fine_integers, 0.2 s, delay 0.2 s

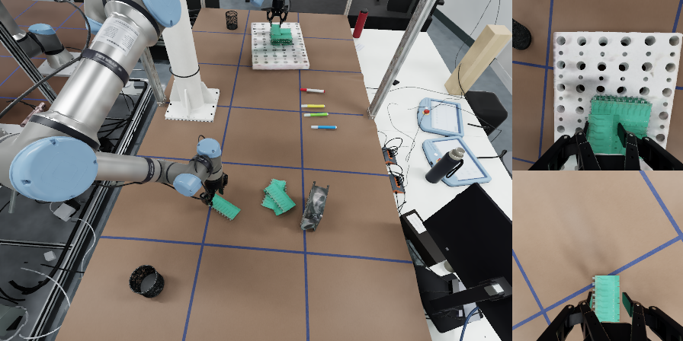R 226 -617 42, -3 -6 -100, 51 86 -6, 65. L 433 687 120, -5 -11 -99, 99 11 -7, 60. Camera 419 -1140 1004, -3 57 -82, 100 7 1
22571,-61722,4202,-8322,-30122,977,6512,43271,68741,12037,20618,23207,-1836,5972

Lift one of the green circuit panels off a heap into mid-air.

22181,-61328,2684,-8291,-30132,938,6521,43192,69836,11017,20620,23189,-1822,2588
